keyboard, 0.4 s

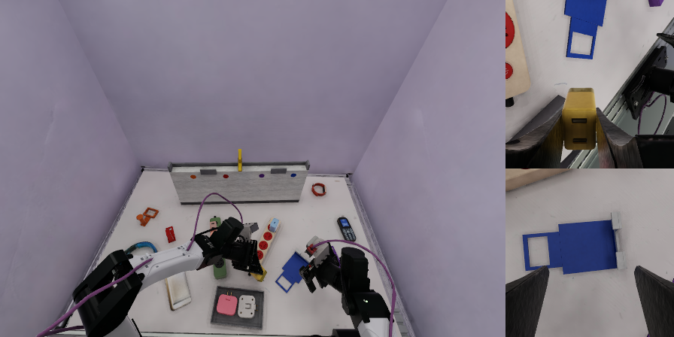R 215 755 271, -47 58 66, 76 -12 64, 79. L 39 779 265, 77 64 4, 61 -71 -36, 26. Camera 880, 2 72 69, 100 -3 0

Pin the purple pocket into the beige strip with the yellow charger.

R> d58 f11 e9 l2 L> x26
